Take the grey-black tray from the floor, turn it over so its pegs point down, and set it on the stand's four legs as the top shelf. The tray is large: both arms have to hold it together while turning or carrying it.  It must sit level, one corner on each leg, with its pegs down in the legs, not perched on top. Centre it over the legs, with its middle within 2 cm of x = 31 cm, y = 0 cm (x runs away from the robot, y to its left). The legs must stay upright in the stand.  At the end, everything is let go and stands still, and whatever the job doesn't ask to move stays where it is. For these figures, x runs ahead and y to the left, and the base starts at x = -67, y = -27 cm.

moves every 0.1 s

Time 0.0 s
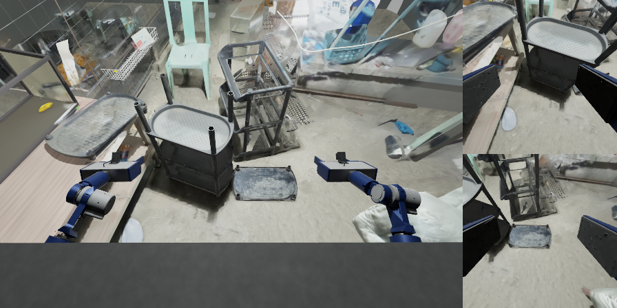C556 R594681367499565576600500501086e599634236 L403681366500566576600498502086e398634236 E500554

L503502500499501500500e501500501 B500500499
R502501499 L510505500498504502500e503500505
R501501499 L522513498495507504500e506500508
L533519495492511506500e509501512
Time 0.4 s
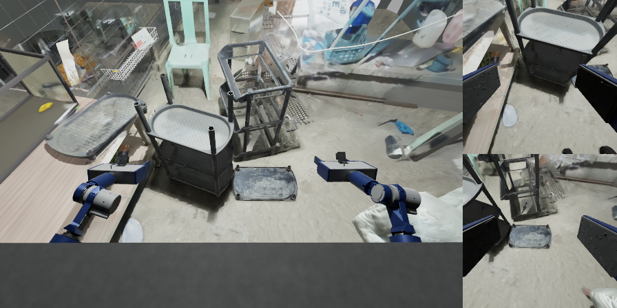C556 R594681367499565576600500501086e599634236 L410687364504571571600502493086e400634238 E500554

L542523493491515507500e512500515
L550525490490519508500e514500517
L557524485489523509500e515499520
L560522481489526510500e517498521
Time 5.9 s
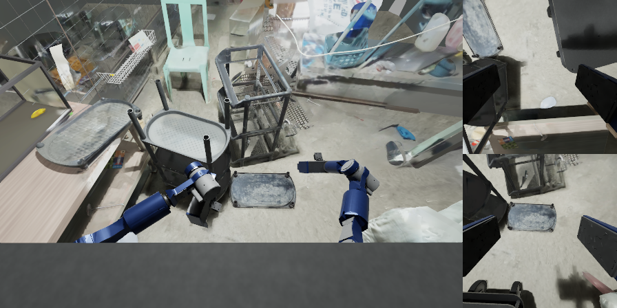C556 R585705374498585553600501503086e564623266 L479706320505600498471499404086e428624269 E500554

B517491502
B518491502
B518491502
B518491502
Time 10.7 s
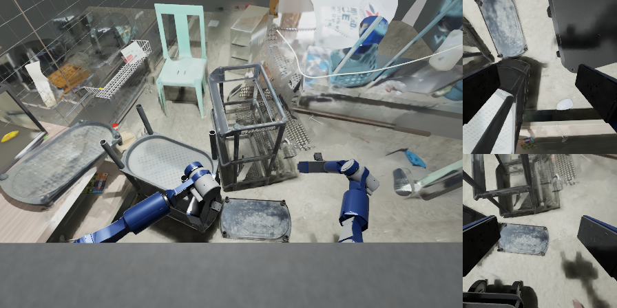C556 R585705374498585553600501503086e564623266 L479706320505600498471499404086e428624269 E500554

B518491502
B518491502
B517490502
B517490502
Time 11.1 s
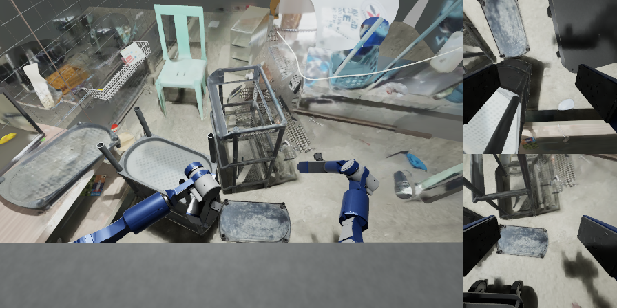C556 R585705374498585553600501503086e564623266 L479706320505600498471499404086e428624269 E500554

B517491502
B517491502
B517491502
B517491501
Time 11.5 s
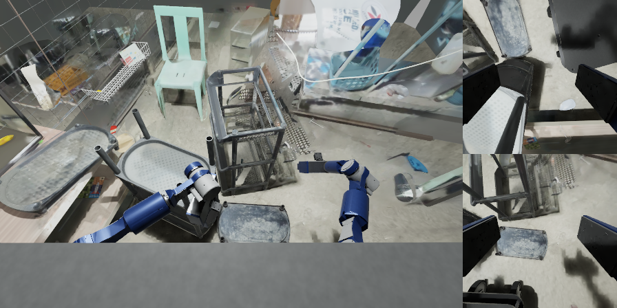C556 R585705374498585553600501503086e564623266 L479706320505600498471499404086e428624269 E500554

B517491501
B518491502
B518491502
B518491502
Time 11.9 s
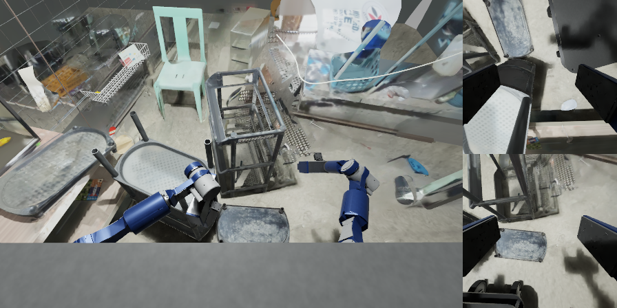C556 R585705374498585553600501503086e564623266 L479706320505600498471499404086e428624269 E500554

B517491502
B517491502
B517491502
B517491502
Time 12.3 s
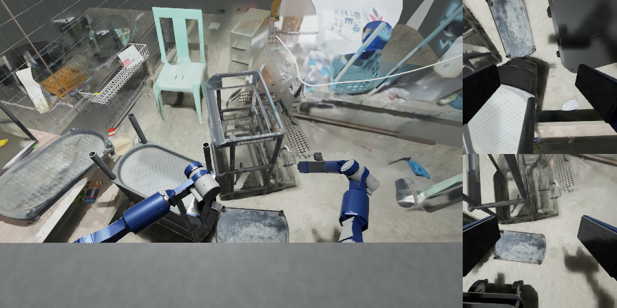C556 R585705374498585553600501503086e564623266 L479706320505600498471499404086e428624269 E500554

B517490502
B517490502
B517490502
B518491502
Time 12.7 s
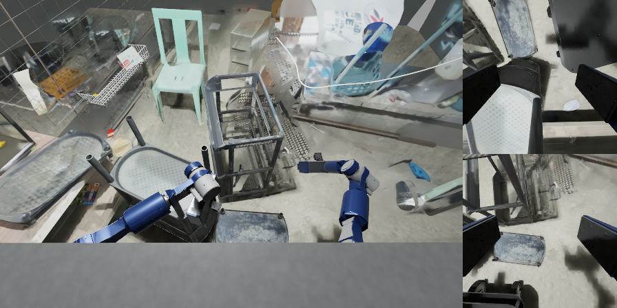C556 R585705374498585553600501503086e564623266 L479706320505600498471499404086e428624269 E500554

B513493501
B509496501
B504497500
hold
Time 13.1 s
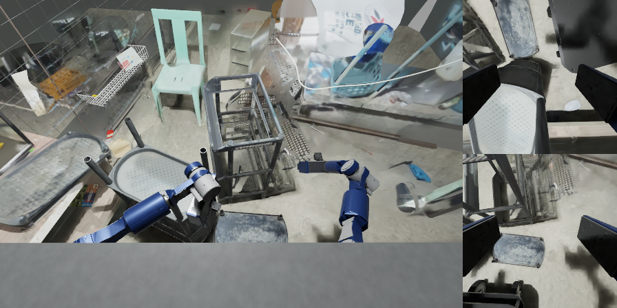C556 R585705374498585553600501503086e564623266 L480706320505600498471499404086e428624269 E500554

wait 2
R500507500e500507499 L500507500e499507500
R500514500e500514499 L500514500e499514500
R500517500e500518500 L500518500e500518500
R500517500e500517499 L500518500e500518499
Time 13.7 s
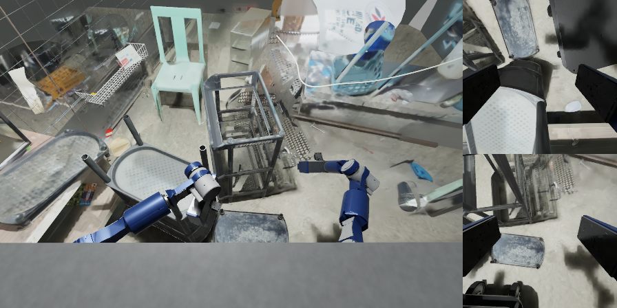C556 R585705374498585553600501503086e564623266 L480706320505600498470499404086e428624269 E500554

R500518500e500517500 L500517500e500517499
R500518500e500517500 L501517500e499517500
R500517500e500517499 L500518500e499518500
R500517500e500517499 L500517500e500518499
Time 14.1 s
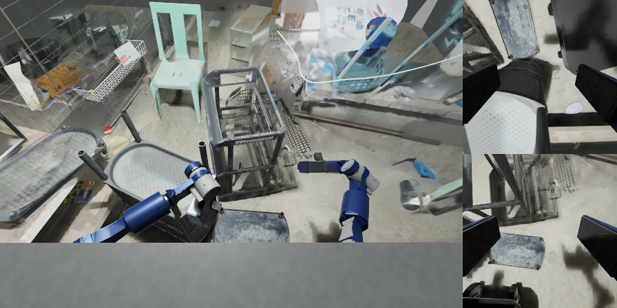C556 R585705374498585553600501503086e564623266 L480705320505600498470499404086e428624269 E500554

R500518500e500517500 L500517500e500518499
R500518500e500517500 L500518500e499518500
R500517500e500517499 L500518500e499518500
R500517500e500517499 L500517500e500517499
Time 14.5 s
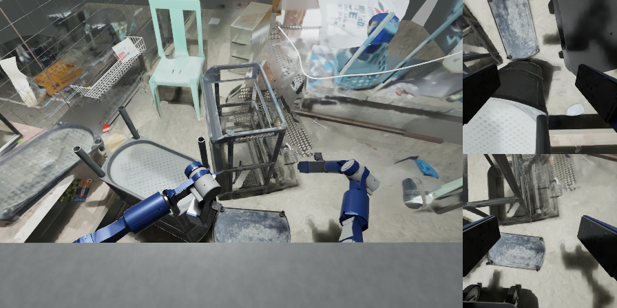C556 R585705374498585553600501503086e564623266 L480705320505600498470499404086e428624269 E500554

R500518500e500517499 L500517500e500517499
R500518500e500517500 L500518500e499518499
R500517500e499517499 L500517500e499518500
R500517500e500517499 L500517500e499518499
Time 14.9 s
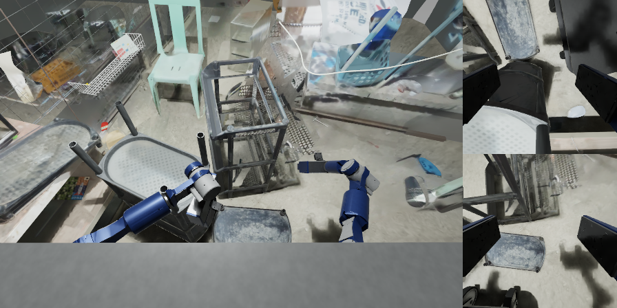C556 R585705374498585553600501503086e564623266 L480705320505600498470499404086e428624269 E500554

R500518500e500517499 L500518500e500517499
R500517500e500517499 L500518500e499517499
R500517500e500517499 L500517500e499518500
R500518500e499517500 L500517500e499518499
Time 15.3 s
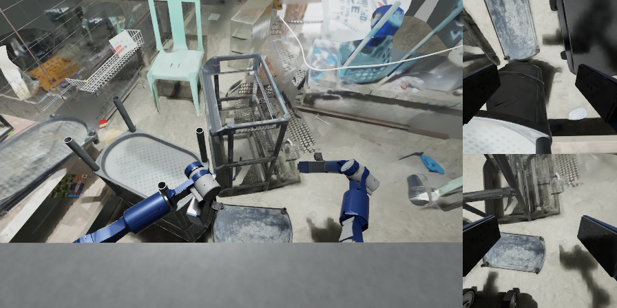C556 R585705374498585553600501503086e564623266 L480705320505600498470499404086e428624269 E500554

R500518500e500517499 L500518500e500518499
R501517499e500517499 L500518500e500517499
R501517500e500517499 L500517500e499517500
R500518500e500518500 L500517500e499518500
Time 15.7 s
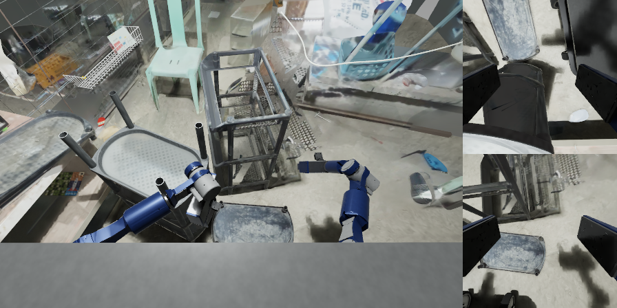C556 R585705374498585553600500503086e564623266 L480705320505600498470499404086e428624269 E500554

R500518500e500517499 L500517500e500518499
R500517500e500517500 L500518500e500517499
R500517500e500517499 L500518500e499517500
R500517500e500517499 L500517500e499518500
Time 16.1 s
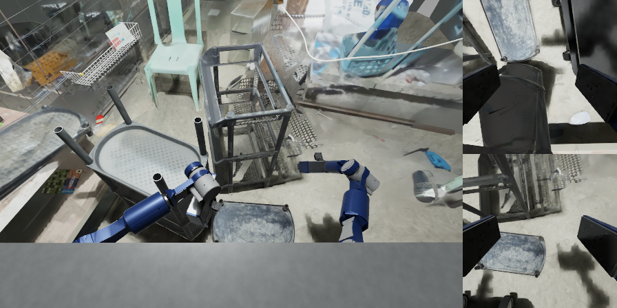C556 R585705374498585553600500503086e564623266 L480706320505600498470499404086e428624269 E500554

R500518500e499517500 L500517500e499518499
R500518500e499517500 L500517500e500518499
R500517500e500517499 L500518500e500518499
R500517500e500517499 L500518500e499517499
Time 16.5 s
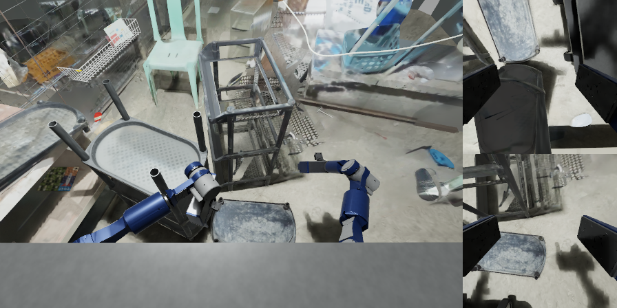C556 R586705374498585553600501503086e564623266 L479705320505600498470499404086e428624269 E500554

R500518500e500517499 L500517500e499517500
R500518500e500517499 L500517500e499518499
R500517500e500517499 L500518500e499518499
R500517499e500517499 L500518500e499518499
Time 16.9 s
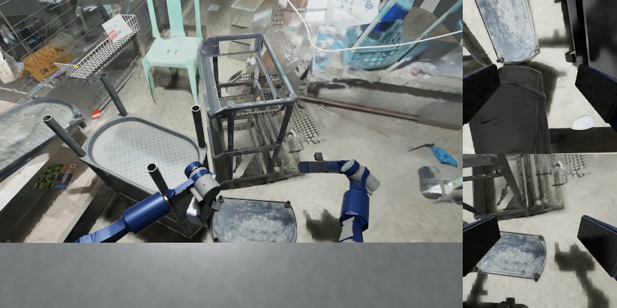C556 R586705374498585553600500503086e564623266 L480705320505600498470499404086e428624269 E500554

R500517500e500517499 L500517500e499518499
R500518500e500517500 L500517500e499518499
R500518500e500517500 L500518499e499518499
R500517500e500517500 L500518500e499517499
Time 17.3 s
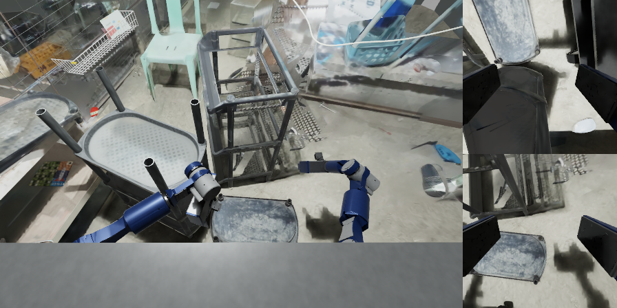C556 R586705374498585553600500503086e564623266 L480705320505600498470499404086e428624269 E500554

R500517500e500517500 L500517500e500517499
R500517500e500517499 L501517500e499518499
R500517500e500517499 L500518500e499518499
R500518500e500517500 L500518500e499518499
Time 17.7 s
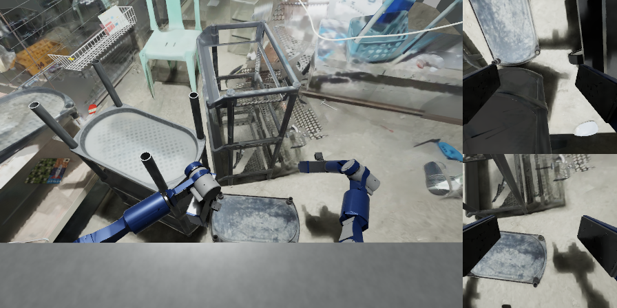C556 R586705374498585553600500503086e564623266 L480705320505600498470499404086e428624269 E500554

R500518500e500517500 L500517500e499518499
R500518500e500517499 L500517499e499518499
R500517500e500517499 L500518500e499517499
R500517500e500517499 L500518500e499517499
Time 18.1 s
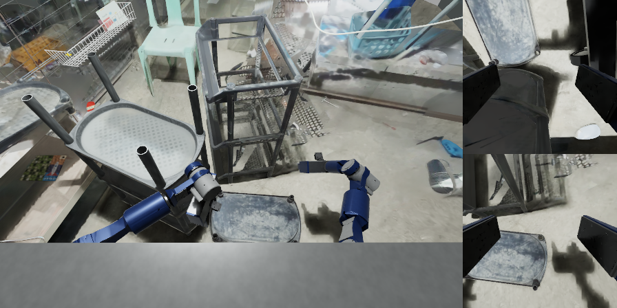C556 R586705374498585553600500503086e564623266 L480705320505600498470499404086e428624269 E500554

R500518500e500517499 L500517500e499518499
R500518500e500517500 L500517500e499518499
R500517500e499517500 L500518500e499518499
R500517500e500517499 L500518500e499518499
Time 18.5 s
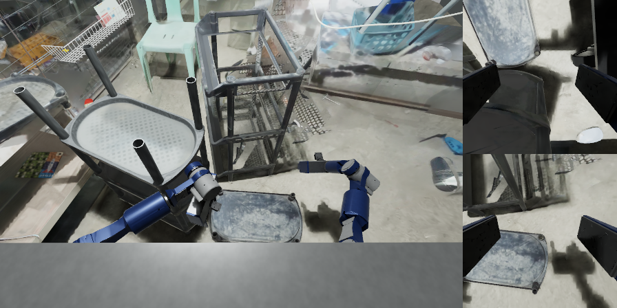C556 R586705374498585553600500503086e564623266 L480706320505600498470499404086e428624269 E500554

R499517500e500517499 L500517499e499518499
R500518500e500517499 L500517500e499517499
R500518500e500517500 L500518500e499517499
R500511500e500511499 L500512500e499512499
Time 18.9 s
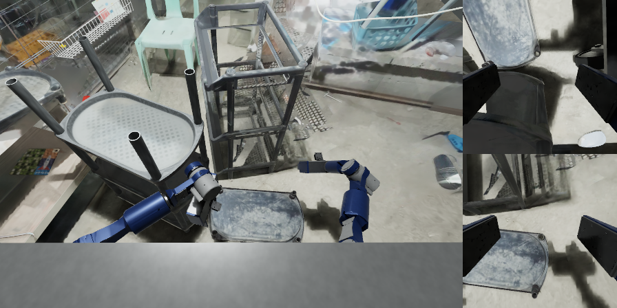C556 R585705374498585553600501503086e564623266 L480706320505600498470499404086e428624269 E500554

R500505500e500505499 L500505500e499506499
R501502500e500503500 L500502500e499504499
R500503500e499504500 L500503500e499505499
R500503500e499505500 L500503500e499506499
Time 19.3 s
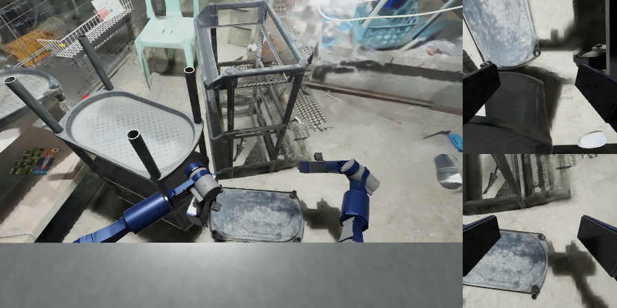C556 R586706374498585553600500503086e564623266 L479706320505600498470499404086e428624269 E500554

R500503500e500504500 L500503500e499504499
R500502500e499503500 L500503500e499503499
R500503500e499503500 L500503500e499504499
R500503500e499504499 L500503499e499506499
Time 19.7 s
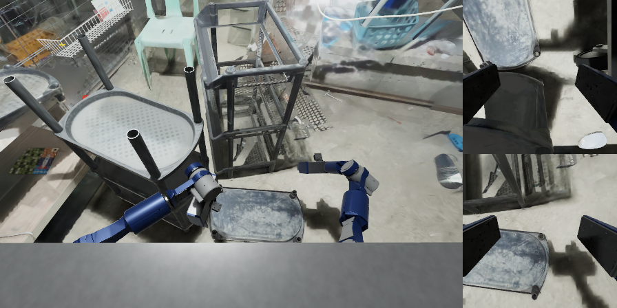C556 R585706374498585553600500503086e564623266 L480706320505600498470499404086e428624269 E500554

R500503500e499505499 L500502500e499506499
R500503500e500504499 L500503500e499505499
R500502500e499503500 L500503500e499504499
R500503500e499504500 L500503500e499505499
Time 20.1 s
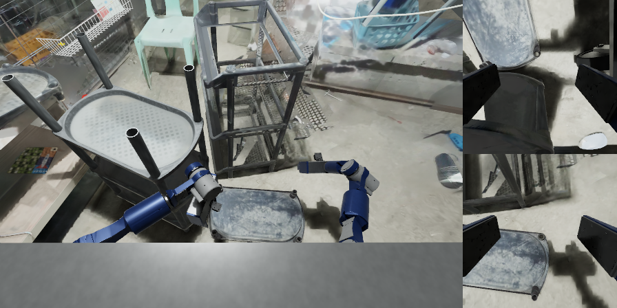C556 R585706374498585553600501503086e564623266 L480706320505600498470499404086e428624269 E500554

R500503500e499505499 L500503500e499506499
R500502500e500502499 L500502500e499503499
Re500500500 Le499501499
Re500500500 Le499501499
Re500500500 Le499501499
Re500501500 Le499501499
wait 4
R500508500e500508499 L500508500e499508499
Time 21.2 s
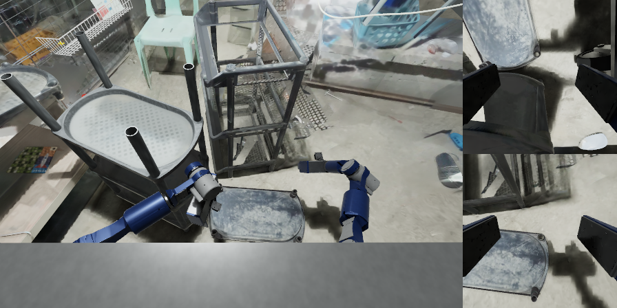C556 R586705374498585553600500503086e564623266 L480706320505600498470499404086e428624269 E500554

R500515500e500515499 L500515500e499515499
R501517500e500517499 L500517500e499518499
R500517500e500517499 L500517500e499517499
R500518500e500517499 L500517500e499517499
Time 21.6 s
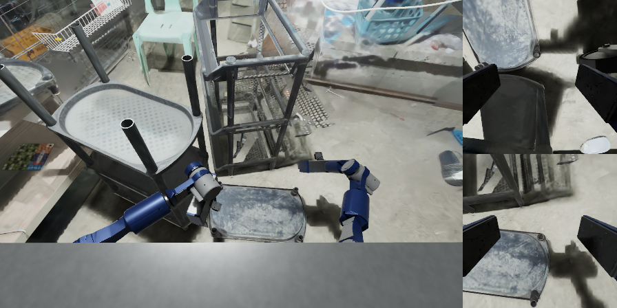C556 R586705374498585553600500503086e564623266 L480706320505600498470499404086e428624269 E500554

R500517500e500517499 L500517500e499518499
R500517500e500517499 L500518500e499518499
R500518500e500517500 L500518500e499518499
R500518500e500517500 L500517500e499518499
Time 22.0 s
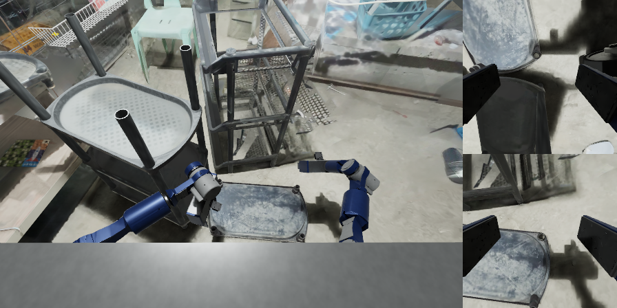C556 R585705374498585553600500503086e564623266 L480705320505600498470499404086e428624269 E500554

R500517500e500517499 L500517500e499517499
R500517500e500517499 L500518500e499517499
R500517500e500517499 L500518500e499518499
R500517500e500517499 L500517500e499518499
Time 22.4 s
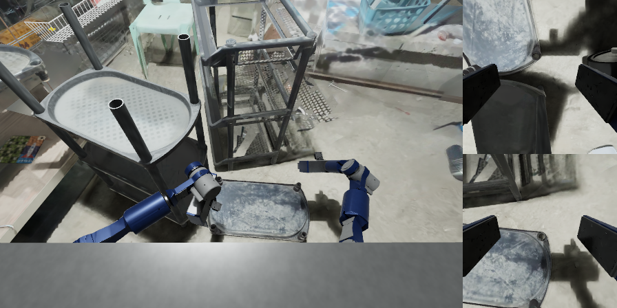C556 R585705374498585553600500503086e564623266 L480705320505600498470499404086e428624269 E500554

R500518500e500517500 L500517500e499518499
R500518500e500517500 L500517500e499518499
R501517500e500517500 L500518500e499517499
R500517500e500517500 L500518500e499517499
